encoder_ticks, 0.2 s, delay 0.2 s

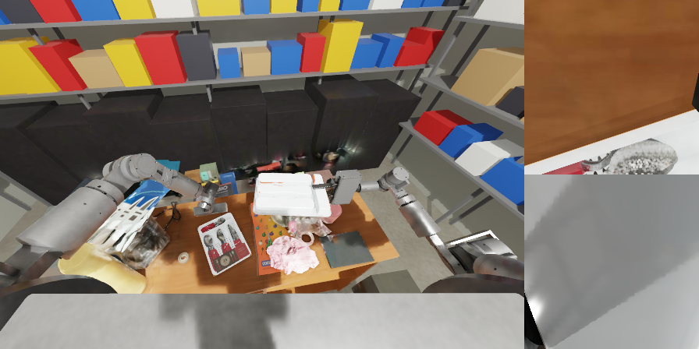R joints 123 -52 -106 -78 -59 -76 -159, 526 -206 416, -9 100 0, -7 0 -100, 37. L joints 6 81 76 -66 111 -28 61, 645 307 70, 46 10 -88, 19 -98 -1, 96. Torso joints 510. Base. Camera 58 2 1006, 69 2 -72, 0 -100 -2
3445,1461,846,1162,1374,1187,237,37,2117,2967,2917,1296,3306,1724,2740,96,510,0,0,2048

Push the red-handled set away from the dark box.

3445,1461,846,1162,1374,1187,237,20,2205,2955,2905,1456,3190,1762,2881,96,510,0,0,2048
